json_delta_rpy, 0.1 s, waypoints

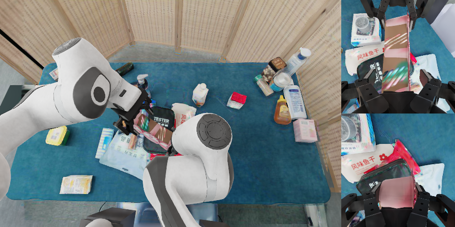R 367 -4 194, 11 23 -97, -91 41 0, 52. L 418 110 240, -17 -39 -91, -91 41 -1, 76. Camera 230 -16 840, 36 6 -93, 12 -99 -1

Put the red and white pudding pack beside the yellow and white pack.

{"right": {"position": {"x": -0.5, "y": -0.4, "z": 0.3}, "rotation": {"roll": -0.1, "pitch": -0.2, "yaw": -0.1}, "grip": 0.15}, "left": {"position": {"x": -2.6, "y": -9.7, "z": -20.5}, "rotation": {"roll": -0.2, "pitch": 0.5, "yaw": -0.2}}}
